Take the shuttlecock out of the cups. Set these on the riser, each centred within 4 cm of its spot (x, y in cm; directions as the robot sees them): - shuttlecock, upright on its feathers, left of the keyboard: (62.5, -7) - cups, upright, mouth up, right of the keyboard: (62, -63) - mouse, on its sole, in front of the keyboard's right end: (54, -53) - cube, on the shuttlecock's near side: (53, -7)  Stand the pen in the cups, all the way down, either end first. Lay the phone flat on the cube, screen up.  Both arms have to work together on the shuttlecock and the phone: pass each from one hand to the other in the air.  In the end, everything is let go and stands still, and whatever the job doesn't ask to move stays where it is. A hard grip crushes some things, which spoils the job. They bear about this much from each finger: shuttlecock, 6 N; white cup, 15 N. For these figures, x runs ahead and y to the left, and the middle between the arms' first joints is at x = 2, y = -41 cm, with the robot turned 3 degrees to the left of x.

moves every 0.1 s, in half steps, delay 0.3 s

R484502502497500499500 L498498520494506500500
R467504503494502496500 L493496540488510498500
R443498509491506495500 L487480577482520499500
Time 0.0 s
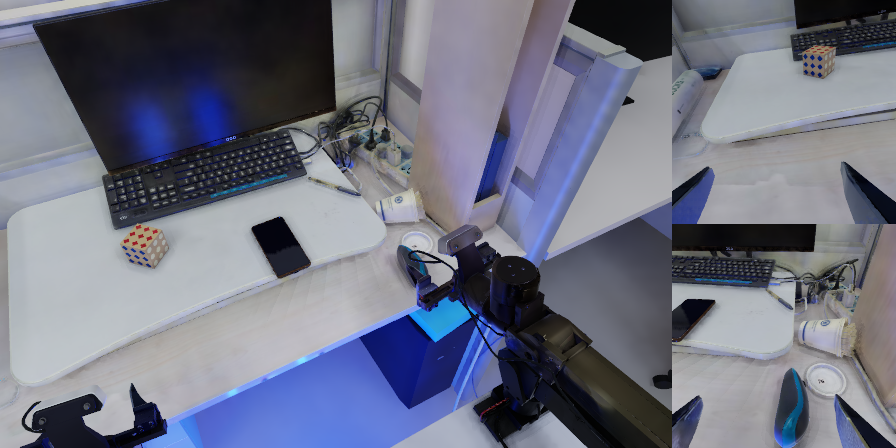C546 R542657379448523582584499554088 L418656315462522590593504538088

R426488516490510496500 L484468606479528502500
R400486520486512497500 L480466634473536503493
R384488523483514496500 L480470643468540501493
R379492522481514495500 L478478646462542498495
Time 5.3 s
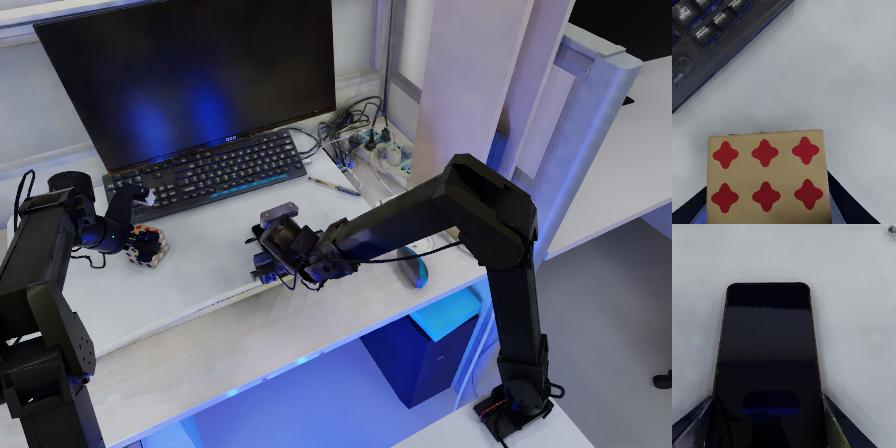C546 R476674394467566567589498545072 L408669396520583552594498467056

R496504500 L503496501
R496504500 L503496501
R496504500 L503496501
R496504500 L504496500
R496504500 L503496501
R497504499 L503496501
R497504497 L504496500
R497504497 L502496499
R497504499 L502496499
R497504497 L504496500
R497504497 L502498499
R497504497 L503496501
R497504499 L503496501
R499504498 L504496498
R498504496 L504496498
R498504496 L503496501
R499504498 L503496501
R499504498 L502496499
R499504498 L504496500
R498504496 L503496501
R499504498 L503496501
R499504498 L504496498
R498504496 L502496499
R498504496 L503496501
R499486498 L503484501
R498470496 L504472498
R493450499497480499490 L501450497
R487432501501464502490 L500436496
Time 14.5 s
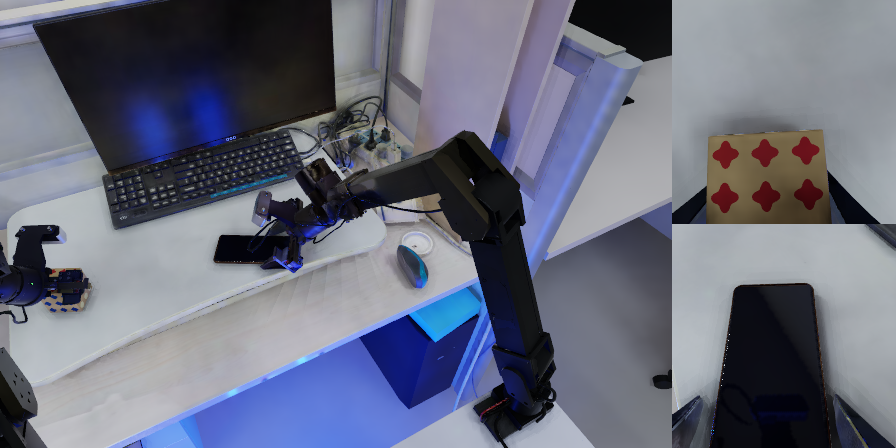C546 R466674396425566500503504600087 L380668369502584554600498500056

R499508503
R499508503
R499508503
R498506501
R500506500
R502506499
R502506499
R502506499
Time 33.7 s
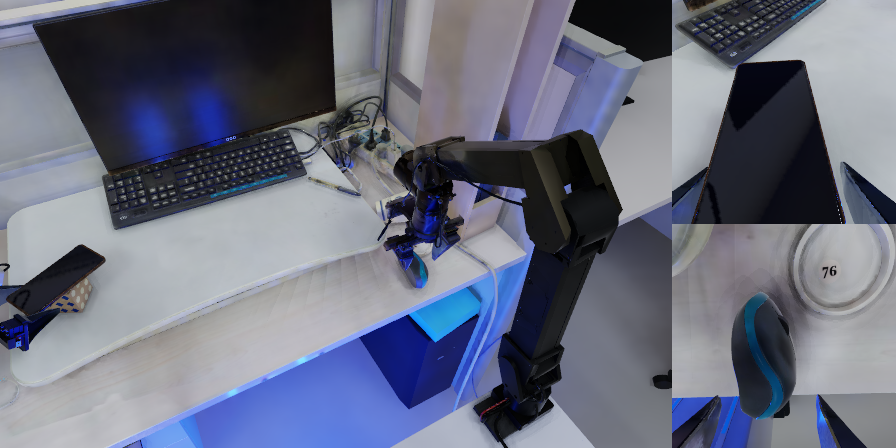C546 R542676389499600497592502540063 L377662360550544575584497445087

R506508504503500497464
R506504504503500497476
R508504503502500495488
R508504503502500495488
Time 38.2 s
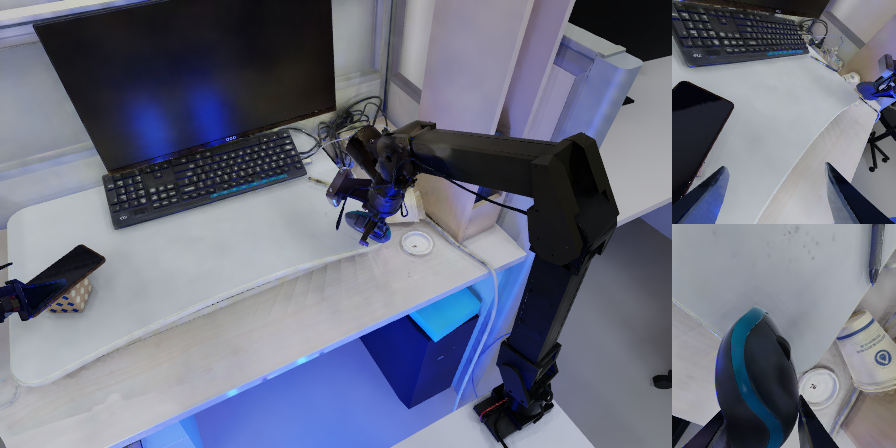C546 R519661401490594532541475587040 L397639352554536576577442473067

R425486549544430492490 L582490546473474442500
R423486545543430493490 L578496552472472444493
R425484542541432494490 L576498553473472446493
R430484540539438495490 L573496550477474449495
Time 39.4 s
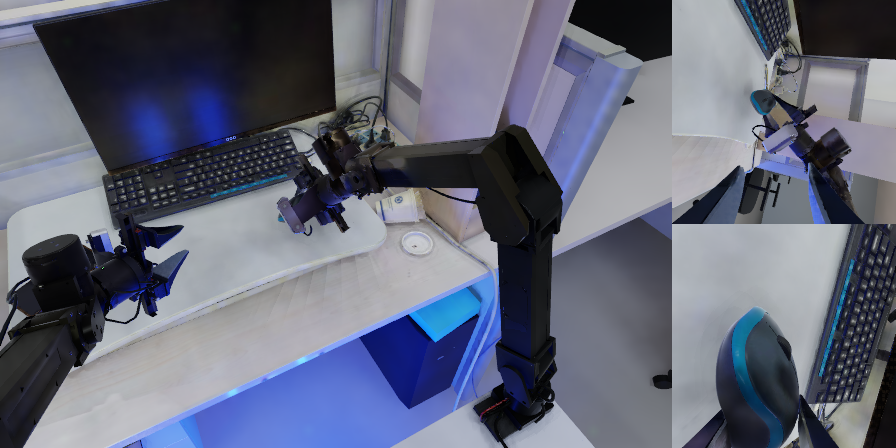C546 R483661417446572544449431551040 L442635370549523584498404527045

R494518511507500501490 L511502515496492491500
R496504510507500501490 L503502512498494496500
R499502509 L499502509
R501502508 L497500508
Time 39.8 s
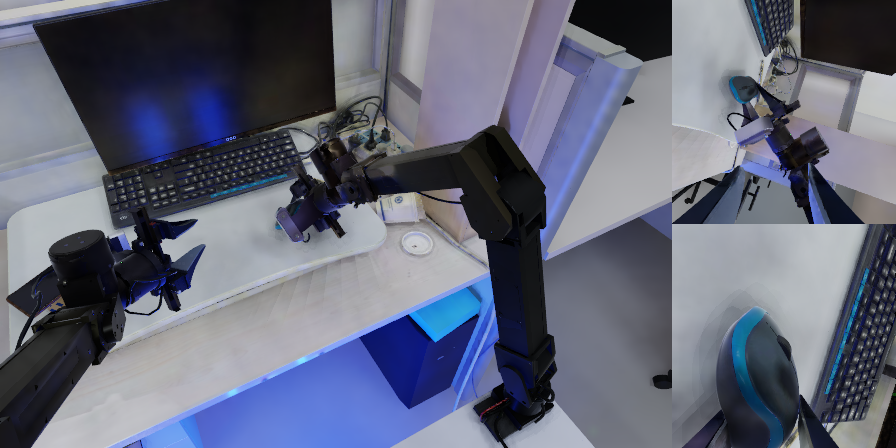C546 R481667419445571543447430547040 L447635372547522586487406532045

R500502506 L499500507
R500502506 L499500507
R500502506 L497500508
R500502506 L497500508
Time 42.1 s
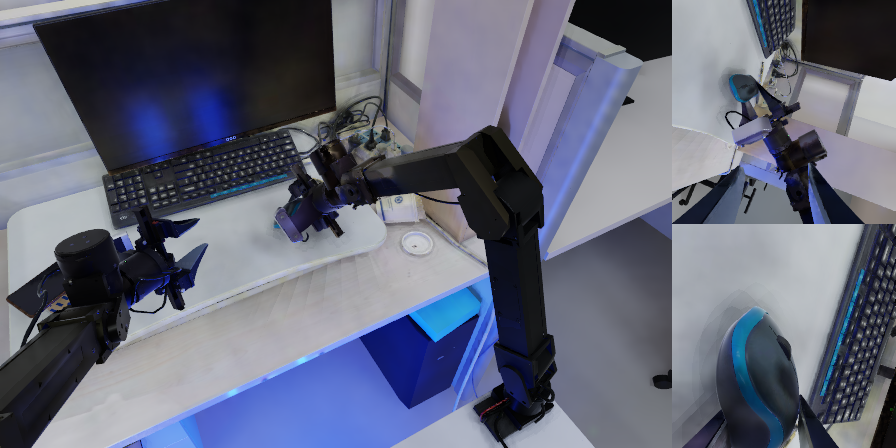C546 R480667420443569545447428545040 L447635373545522586484407532045

hold
R503502503502502499518
R501502502500502500518
R501500502500502500514
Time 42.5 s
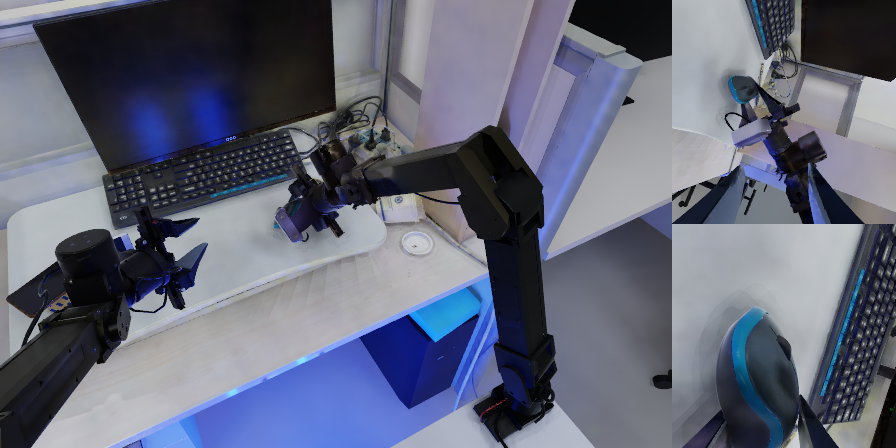C546 R480667420443569545447428545040 L447635374545522587484407532045

hold
R499496503
R498496501
R498496501
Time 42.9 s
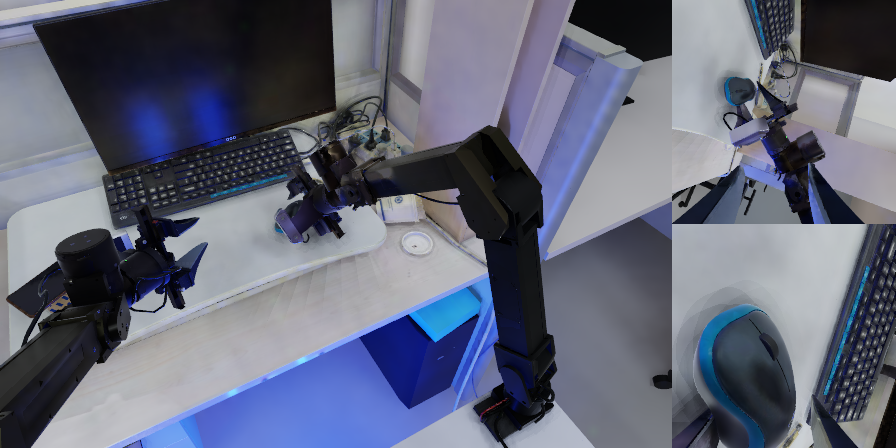C546 R480668420444570545447428545056 L447635374545522587484407532045

R508494494501500502506
R517494489501500502506
R521480483
R524472479
R540450481497504499508
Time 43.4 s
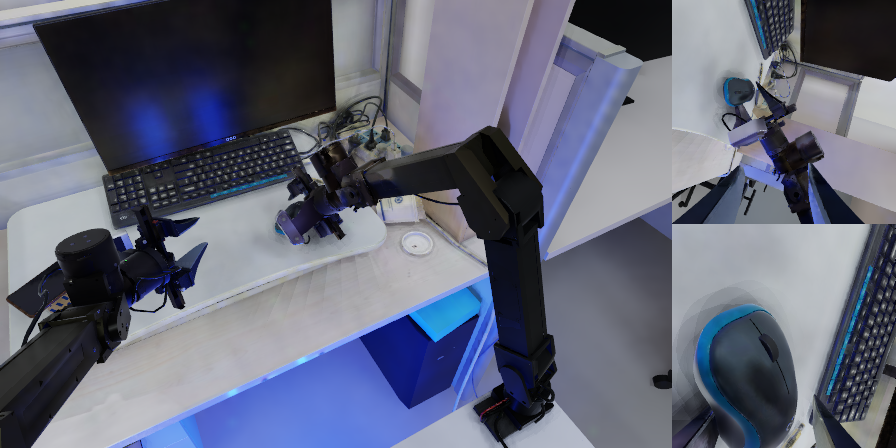C546 R481668419445570545447428545060 L447635374545522587484407532045

R555436481492508497508
R592446503478524488521
R620462522464538482517
R639488531456548477510
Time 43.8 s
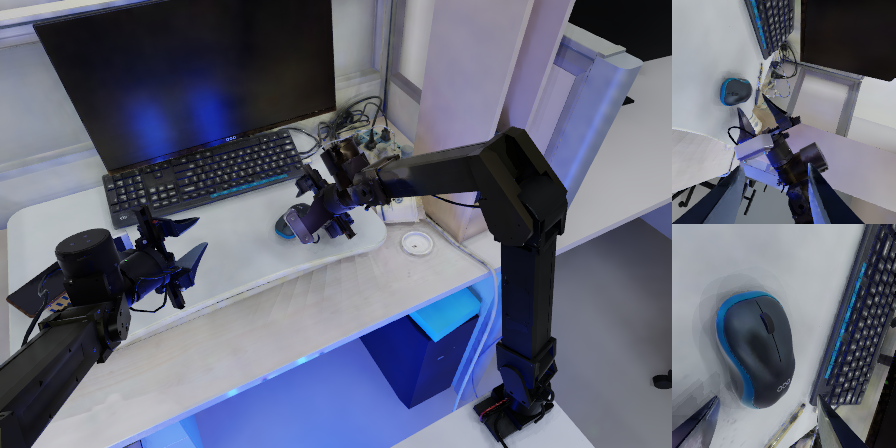C546 R487662416446571546447429547067 L447635374545522587484407532045

R642506528452548474500
R627526523455544475500
R616538519458540477500
R598536516464534482500
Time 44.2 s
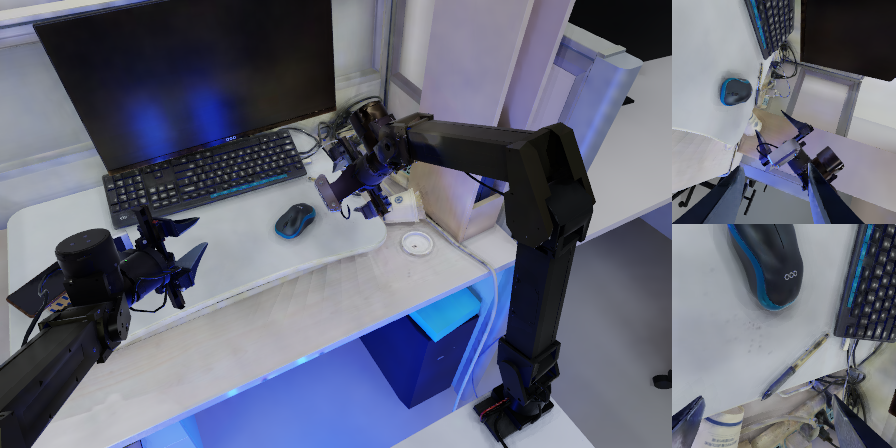C546 R509655422465584541454446570085 L447635374545522587484407532045

R584528515470532485500
R567522509476526488500
R554518505480520489500
R538512503485514491500
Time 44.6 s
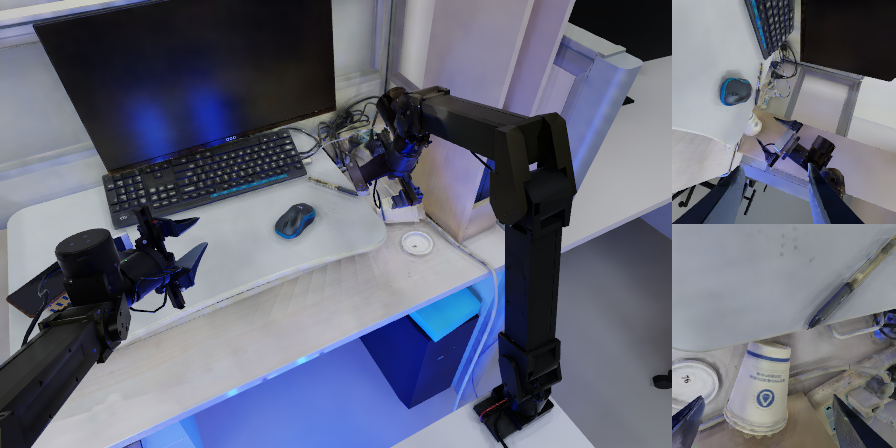C546 R529661427485595526468471590085 L447635374545522587484407532045

R529506501489510494500
R514502498493506499500
R507500495
R502498495
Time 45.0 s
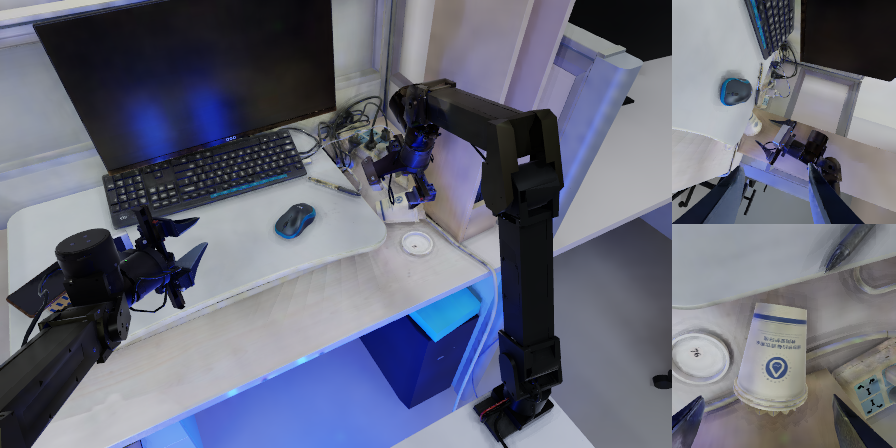C546 R538664430494598517477482596085 L447635374545522587484407532045

R500498496
R500498496
R500498496
R500498496
R500498496
R500498496
hold
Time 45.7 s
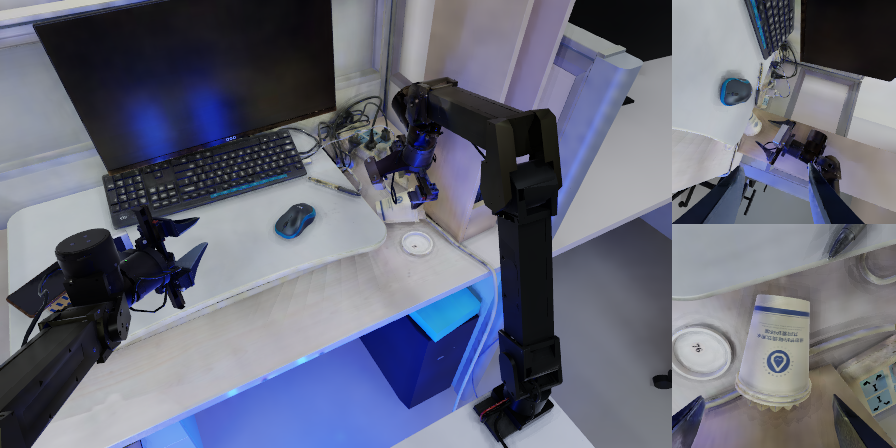C546 R540665430495599515478484596085 L447635374545522587484407532045

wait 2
R497516503505502502500
R496534506512504504500
R492556516514504503500
R489564526514504503500
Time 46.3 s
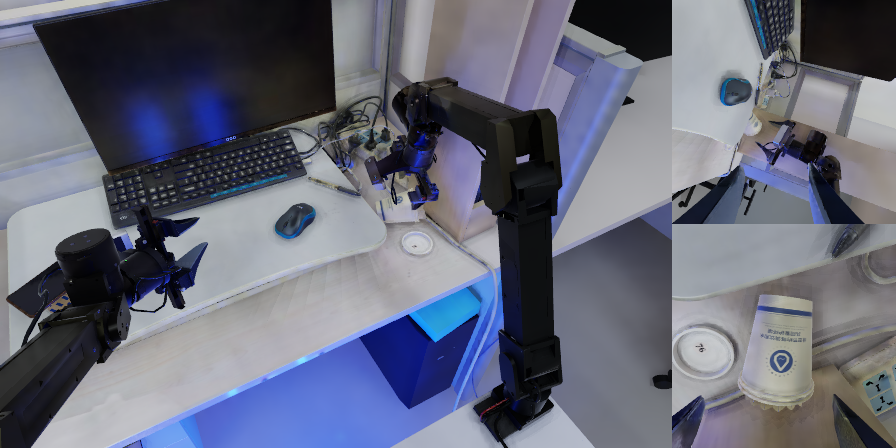C546 R540665429495599515479484597085 L447635374545522587484407532045

R492560527512502502500
R494558522
R494540518
R496528512
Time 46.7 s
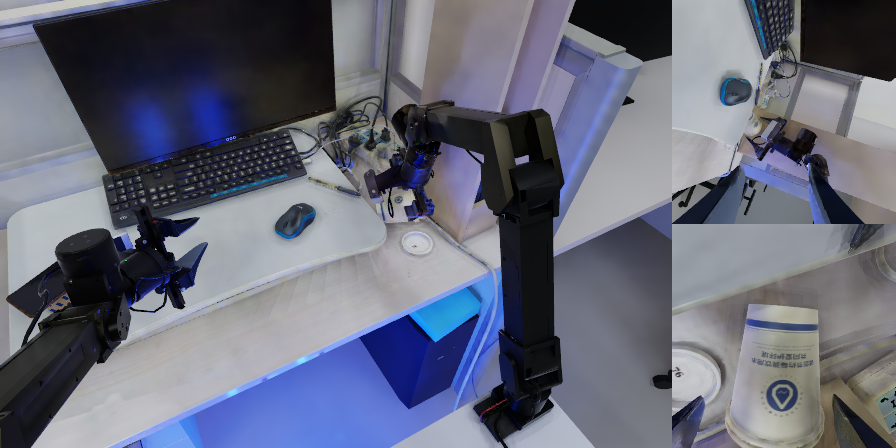C546 R539676431493598520482479596085 L447635374545522587484407532045

R499514507502500499495
R500508504501500497495
R501504502501500497492
R501502502501500497492
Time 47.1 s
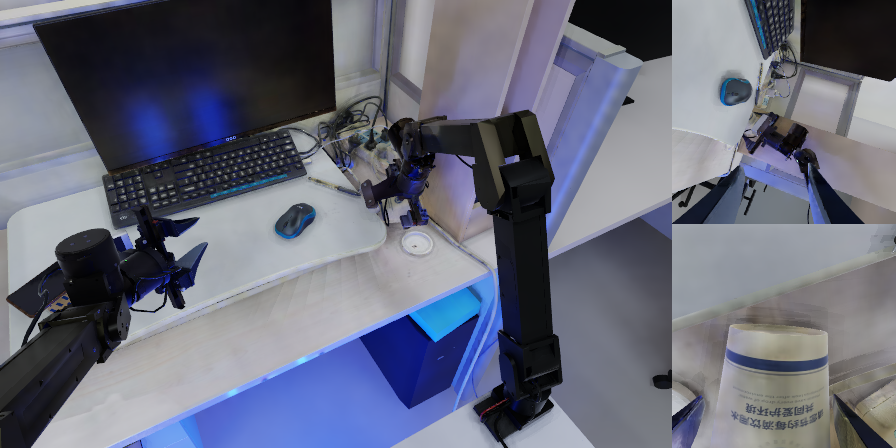C546 R538682433493597522482477596085 L447635374545522587484407532045

R501500502502500499492
R501500502502500499492
R501502502502500499492
R501502502502500499492
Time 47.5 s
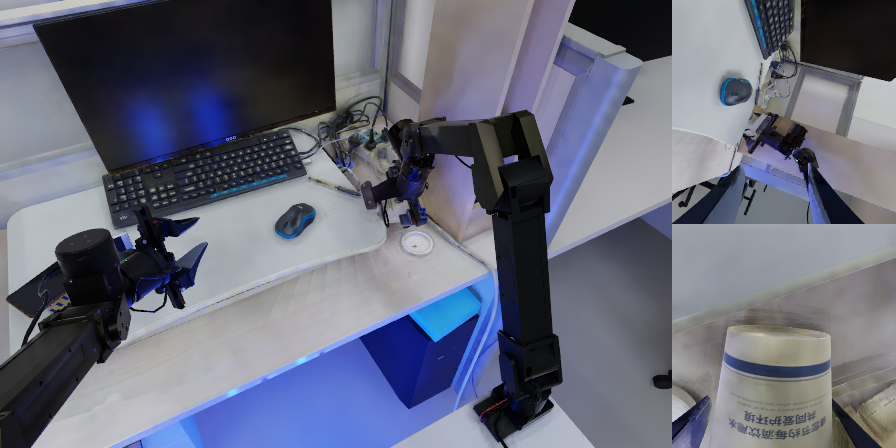C546 R538683433493597522482477596075 L447635374545522587484407532045

R501500502502500499492
R501500502502500499495
R501500502502500499495
R501500502502500499506
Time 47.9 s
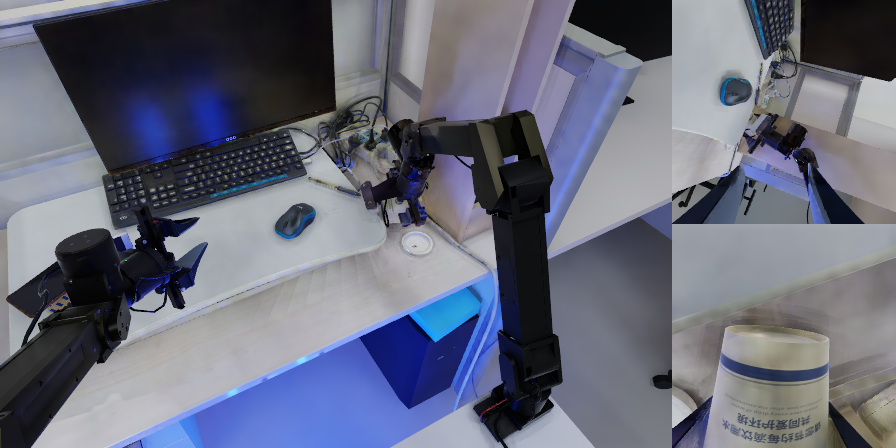C546 R538683433493597522482477596068 L447635374545522587484407532045

hold
hold
hold
R496488502
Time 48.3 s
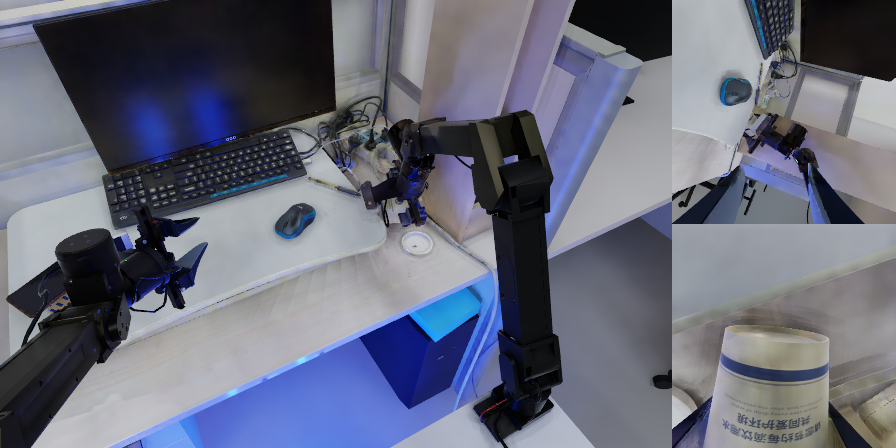C546 R538683433493597522482477596068 L447635374545522587484407532045

R493474499
R495444498
R497420499
R494400492511486489500
R490396482520472476500
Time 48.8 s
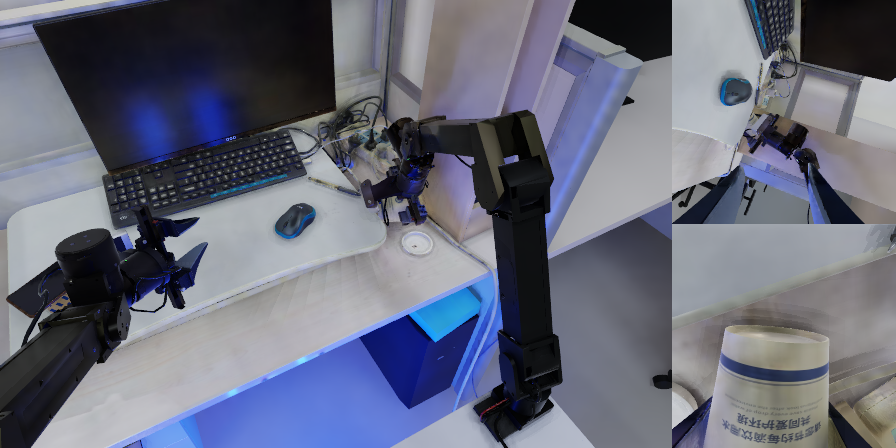C546 R538681433494597522482477596068 L447635374545522587484407532045

R471418473533458465500
R452442468539450460500
R443464467542446454500
R441466473544448455500
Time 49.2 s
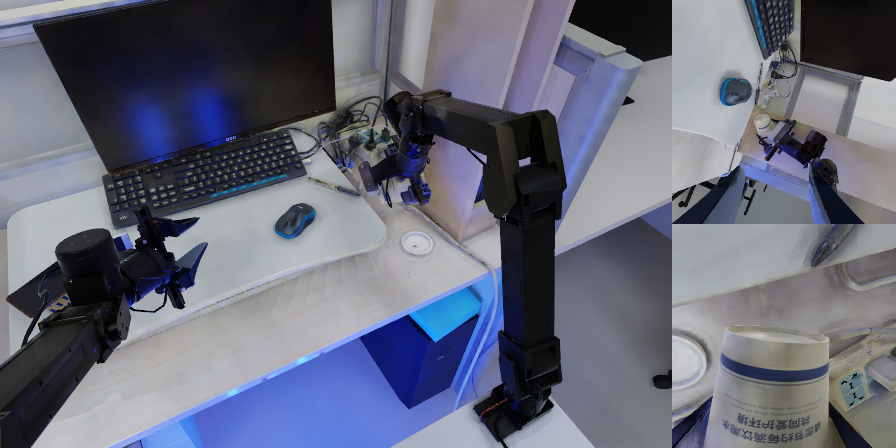C546 R536664432499595531470470591068 L447635374545522587484407532045

R439464473547448457500
R439462473547448457500
R440462475549448456500
R438460476549448456500
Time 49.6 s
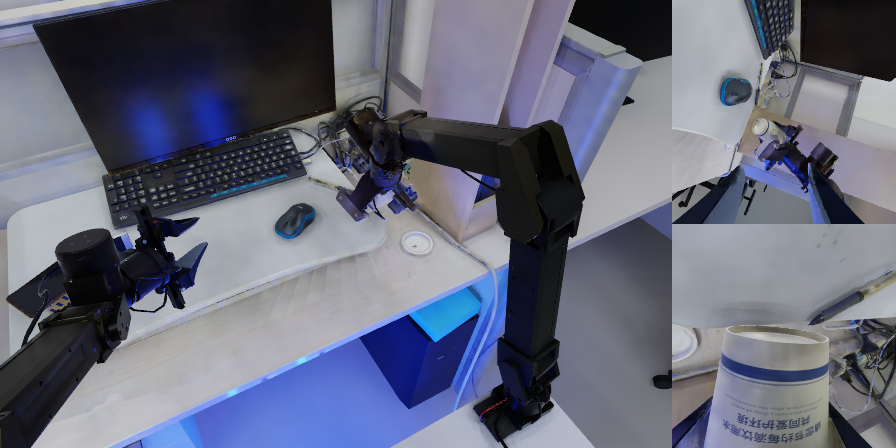C546 R524658424507583555433463565068 L447635374545522587484407532045

R437460474547448457500
R438458476548450458500
R445462477545456462500
R448466480540460466500
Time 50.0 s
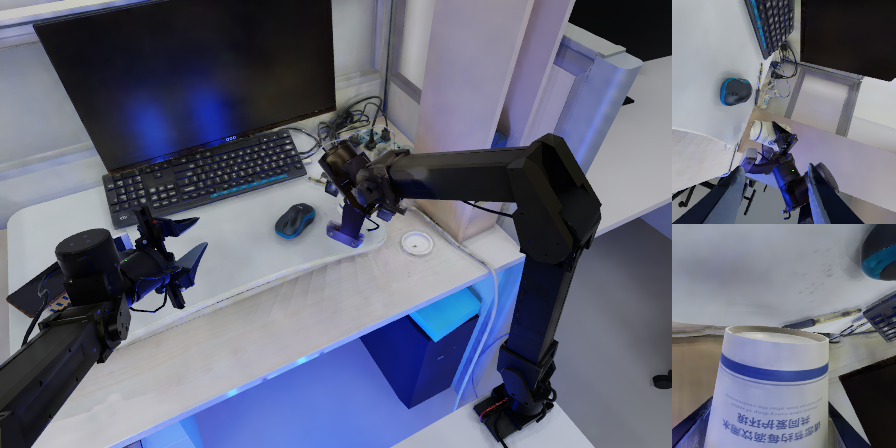C546 R513653418503563577408471527068 L447635374545522587484407532045

R457482485535468470500
R464496487530472474500
R477520492523480482500
R484536498516486487500
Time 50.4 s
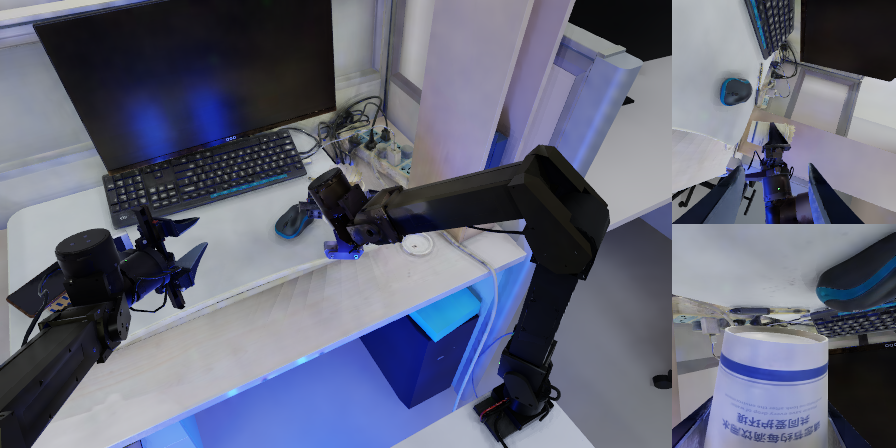C546 R502650412489544589401490493068 L447635374545522587484407532045

R489542500512492493500
R489542500509492496500
R491530499507494497500
R492520501506496500500
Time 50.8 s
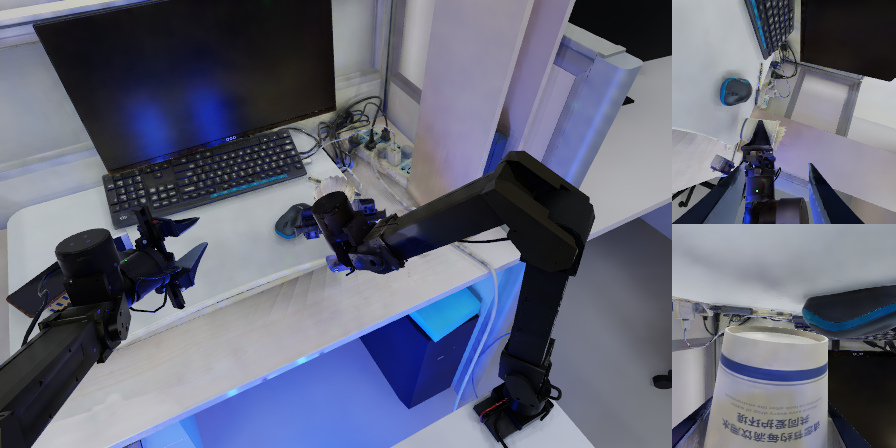C546 R499656410483535592402503480068 L447635374545522587484407532045

R494506502
R496502502
R497504499
R497504499
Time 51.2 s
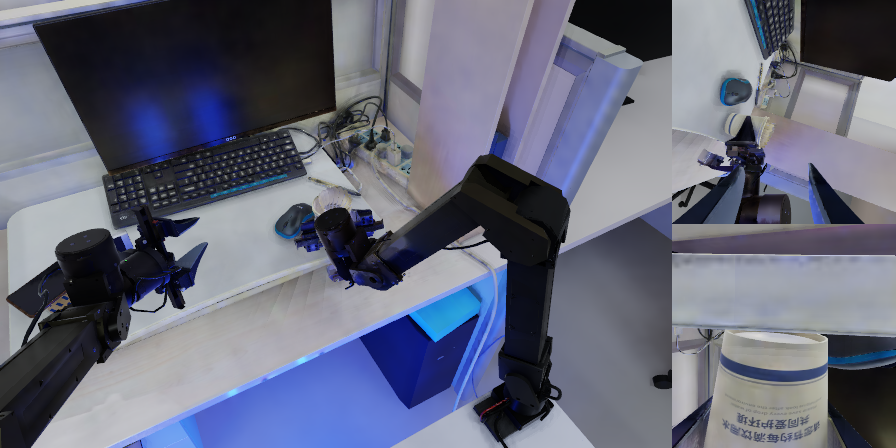C546 R498661410480532593403505478068 L447635374545522587484407532045

R497504499
R497504499
R497504499
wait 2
R498506501
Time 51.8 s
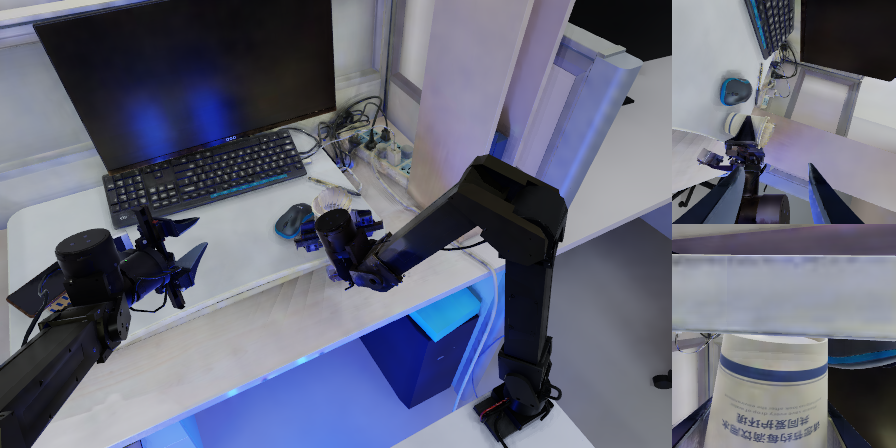C546 R498661410480531593403505478068 L447635374545522587484407532045

R498510501
R500510500499498498521
R500510500497498497521
R502502499499500498514
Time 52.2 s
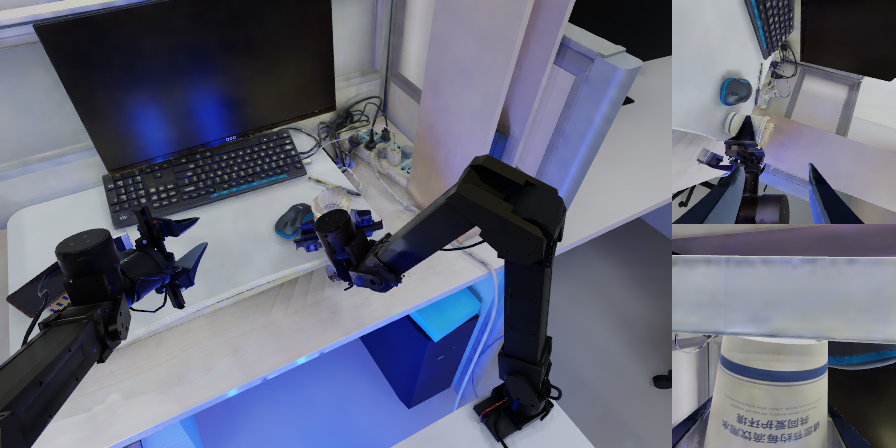C546 R498661410480531593403505478068 L447635374545522587484407532045

R501496502
R502492504
R502492504
R502492504
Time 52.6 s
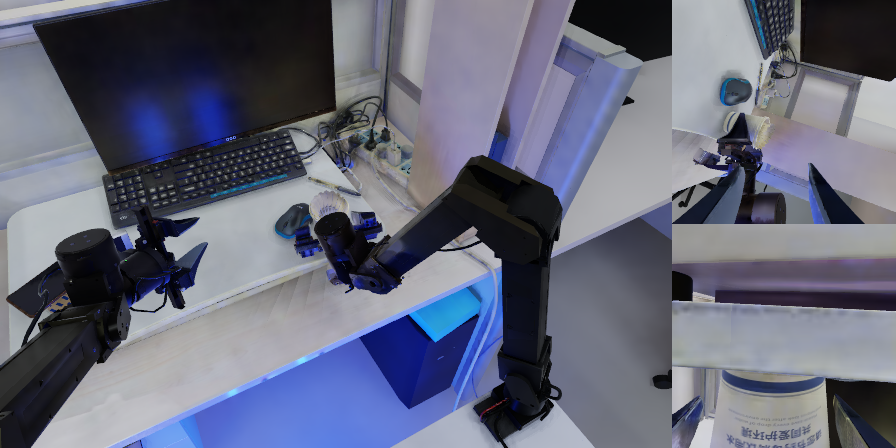C546 R497664410479533592403506476087 L447635374545522587484407532045

R503472497502502504500
R503452492500502506500
R505436485499504507500
R506436484497506508500
R508452488496506506500
R508466492497504503500
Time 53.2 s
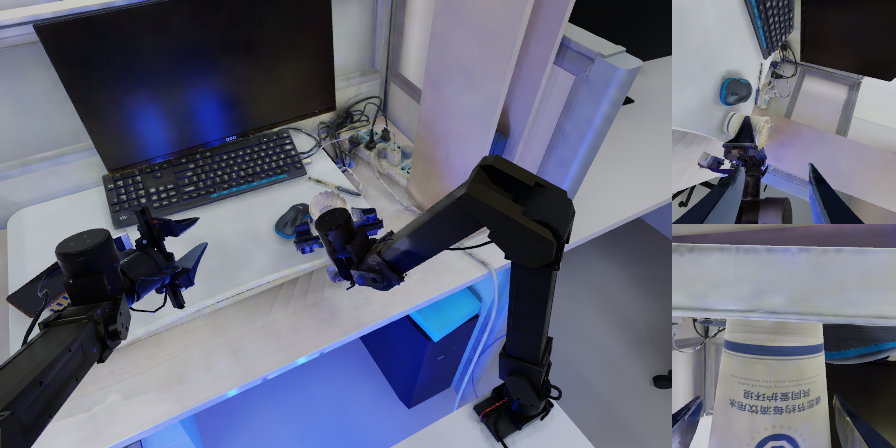C546 R497659409479533592403505476087 L447635374545522587484407532045

R507482495
R504488498
R503492501
R503490503
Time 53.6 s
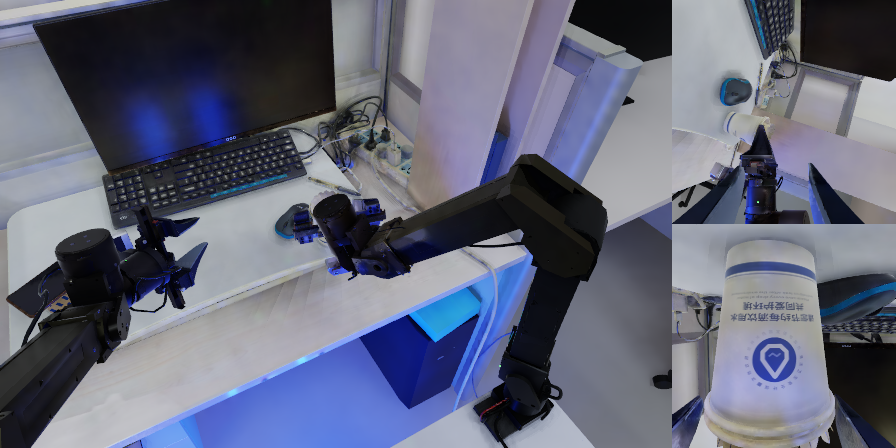C546 R498651406479534592403502477087 L447635374545522587484407532045

R503490503
R503490503
R503490503
R503490503
R503492501
R503494501
hold
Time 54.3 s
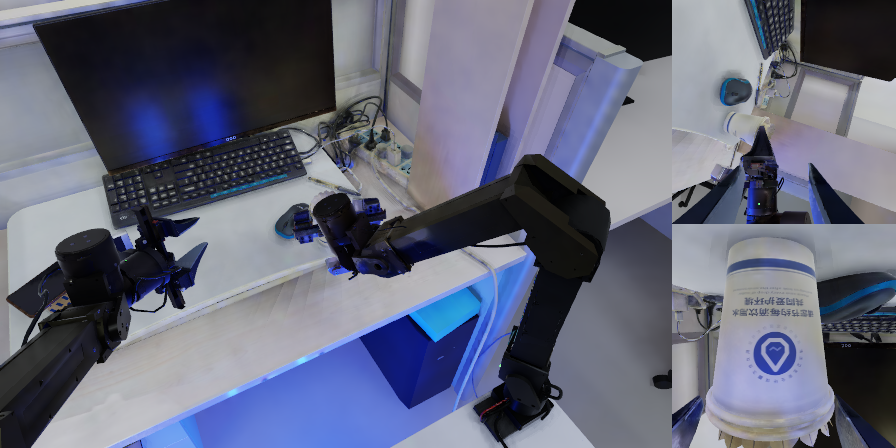C546 R498651406479534591403502477087 L447635374545522587484407532045

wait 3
R497496503
R492492508
R493494505500500500495
R496504502500500500495
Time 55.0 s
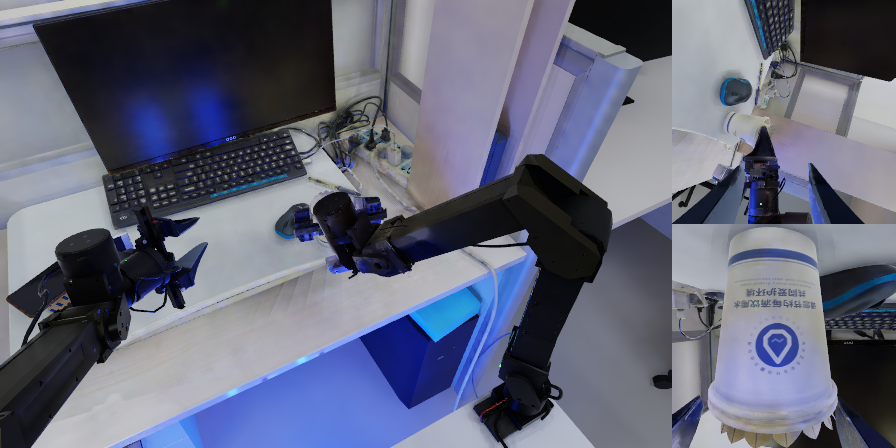C546 R498650406479534592403502478087 L447635374545522587484407532045

R500508500499500498495
R500506500499500498495
R500506500500500500495
R500506500500500500495
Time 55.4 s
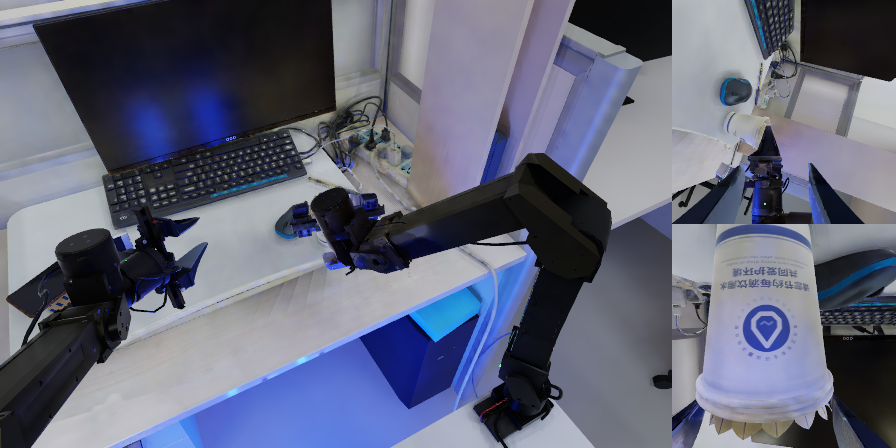C546 R497648407479533592403501478083 L447635374545522587484407532045

R500504500500500500495
R500506500499500498495
R500506500499500498495
R500506500499500498495
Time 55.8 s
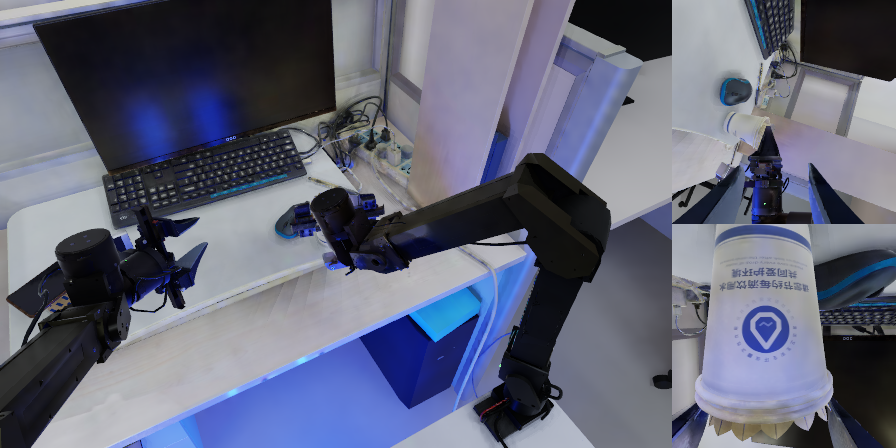C546 R497648407479533592403501478077 L447635374545522587484407532045

R500506500499500498495
R500506500499500498495
R500504500500500500495
R500502500500500500495
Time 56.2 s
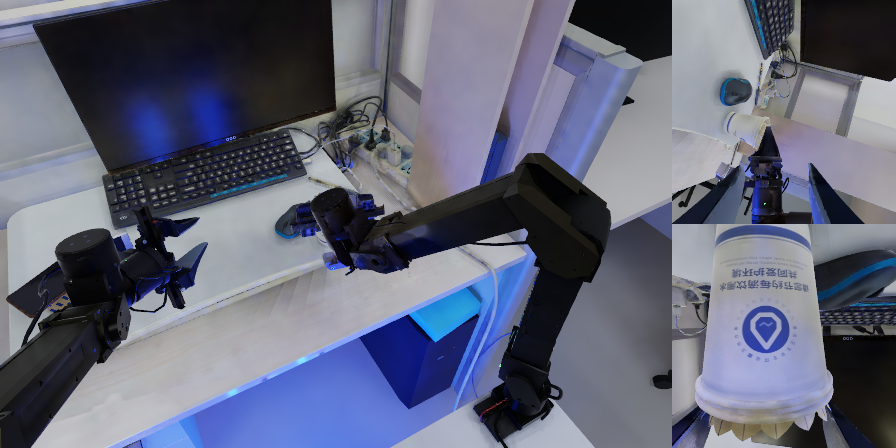C546 R497648407479533592403501478070 L447635374545522587484407532045

R500502500500500500495
R500502500500500500495
hold
hold
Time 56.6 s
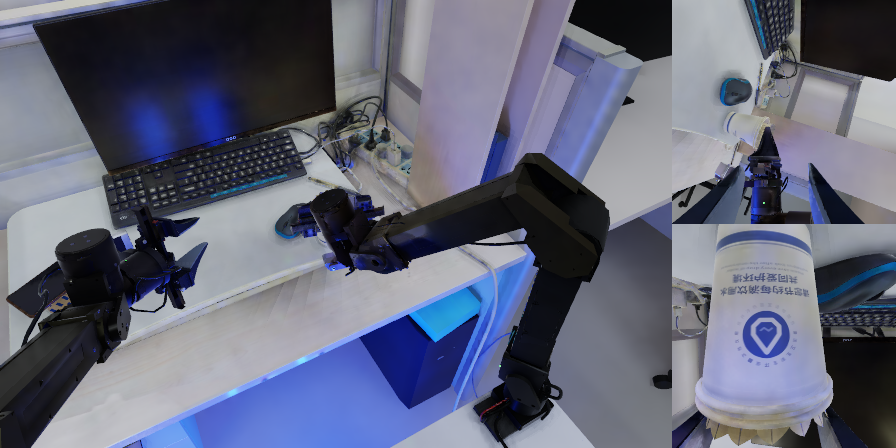C546 R497649407479533592403501478064 L447635374545522587484407532045

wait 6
R500482500
R500466500
R500438500
R498418501
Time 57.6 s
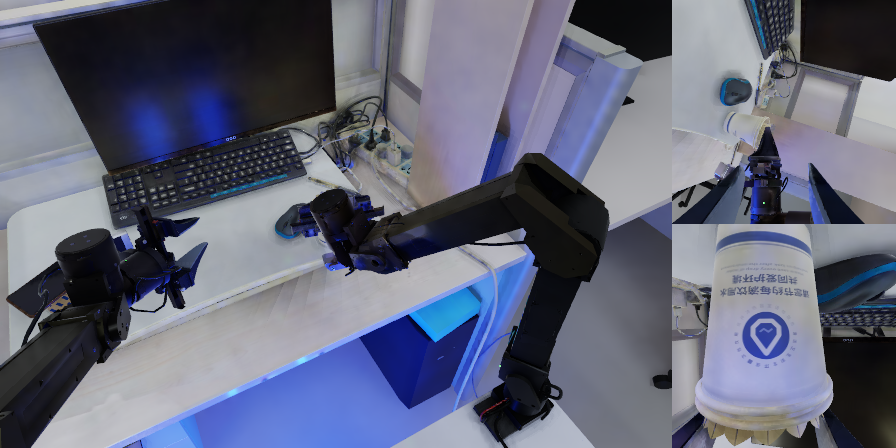C546 R497649407479533592403501478061 L447635374545522587484407532045

R494408496493502514500
R490408491485502526500
R476442484474502546500
R463478474464502559500
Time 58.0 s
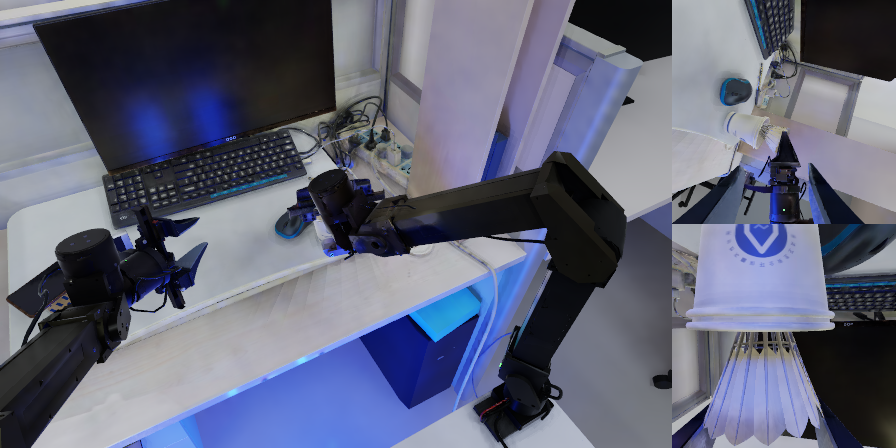C546 R496637408479533592402500478061 L447635374545522587484407532045

R455512471458502565500
R451522471459504569500
R449528471460504571500
R448524470459504573500
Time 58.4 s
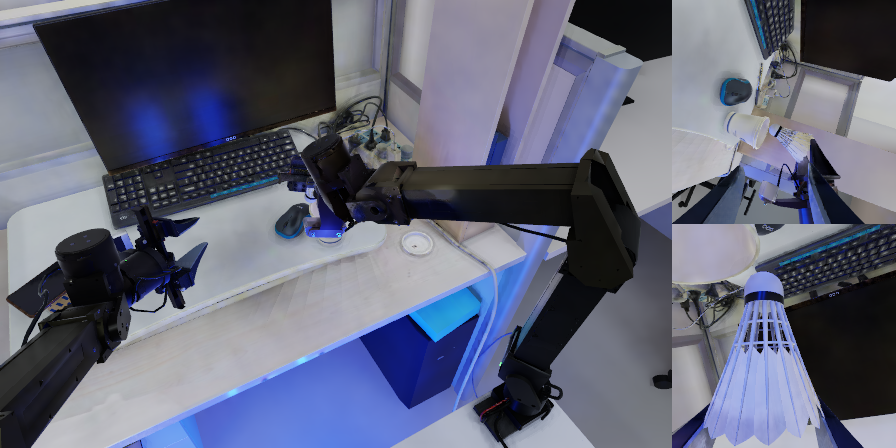C546 R492627405472540587406469484061 L447635374545522587484407532045

R449522471461504573500
R449520471461506573500
R451518475465504567500
R453514476468504563500
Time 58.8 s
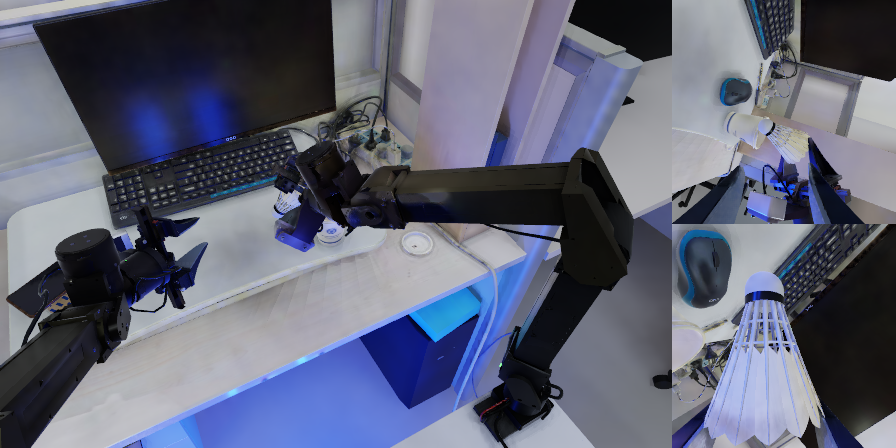C546 R484633401458545578427432500061 L447635374545522587484407532045

R461508479473502555500
R464504481475502549500
R470500485480502541500
R475500487483500533500
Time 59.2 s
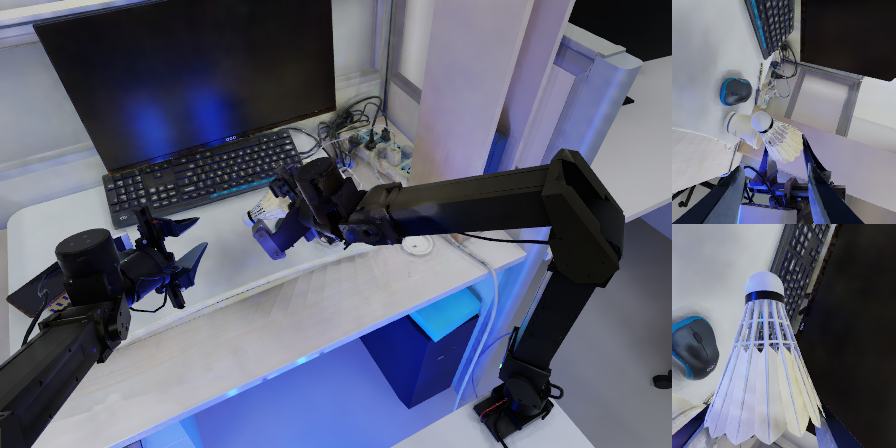C546 R477638397445542572457412519061 L447635374545522587484407532045

R480498489488498524500
R484496492491498519500
R488496492495498513500
R491494495497498508500
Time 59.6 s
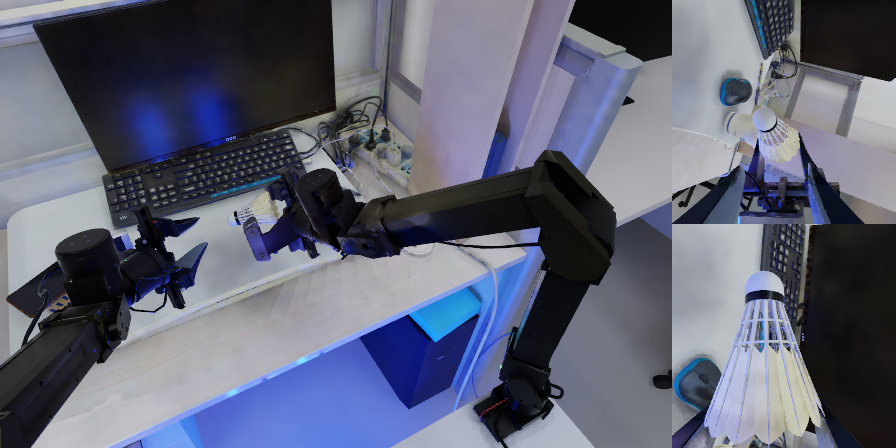C546 R473640395438538569477407530061 L447635374545522587484407532045

R493494494498498505500
R494494496
R494494496
R494494496
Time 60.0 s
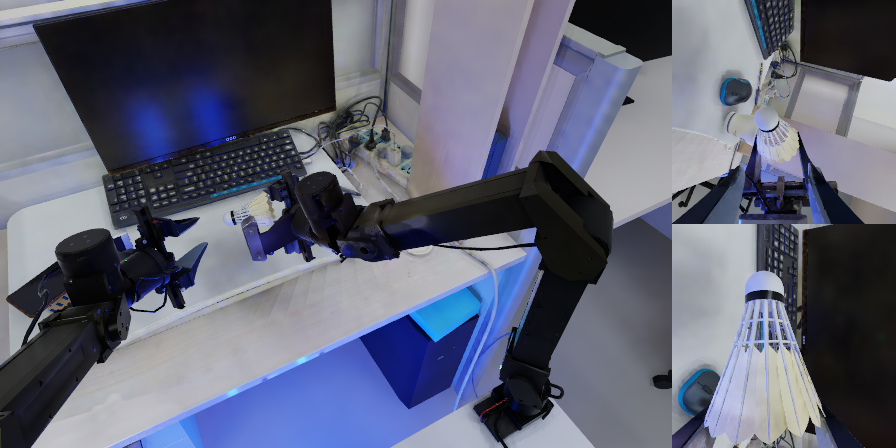C546 R472640394437536568482407533061 L447635374545522587484407532045

R494494496
R494494496
R495494498
R497494499
R497496499
R498496501
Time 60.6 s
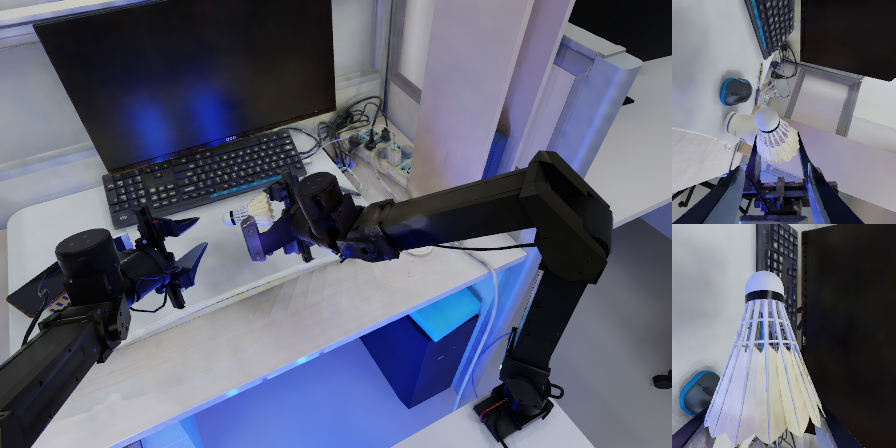C546 R472640394436536568483407533061 L447635374545522587484407532045

R498496501
R498496501
R498496501
R498496501
R500496500
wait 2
L500506506502508495500
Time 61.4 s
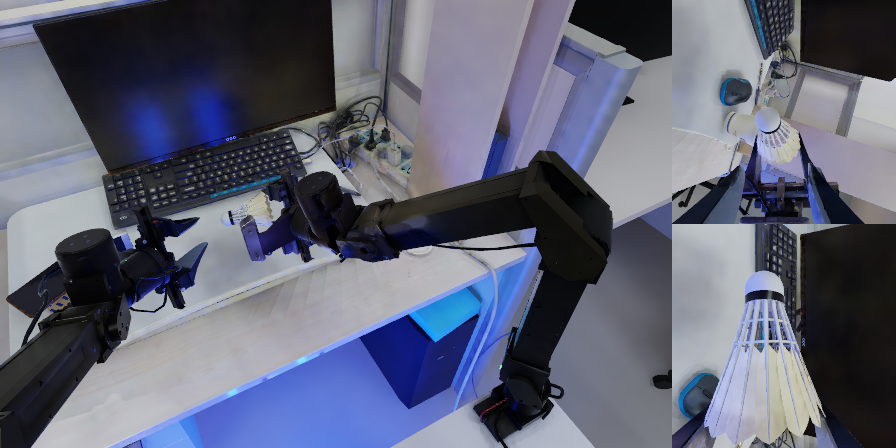C546 R471640394435536567483407533061 L447635374545522587484407532045

L499514513504518490500
L502520525509528485500
L507520532510536483500
L523512538510528487500
L533506543507518491500
L541500541505508496500
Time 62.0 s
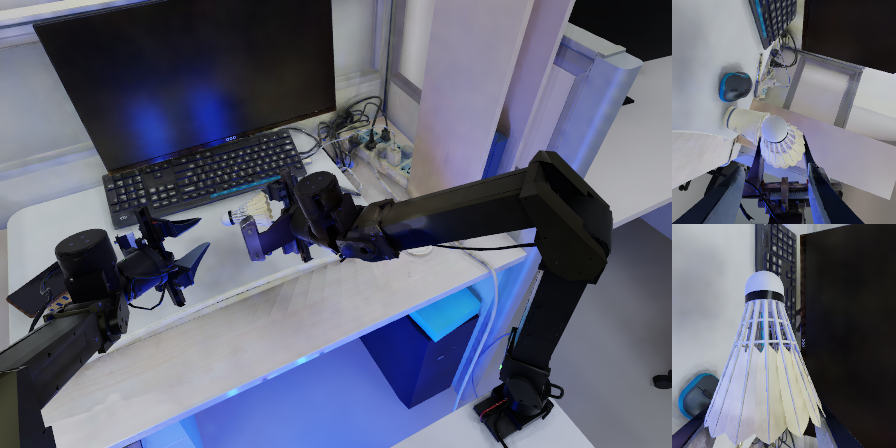C546 R471640394435536567483407533061 L447639378556517581482407532045

L538502538
L526502530
L516502524
L505500511500498500495
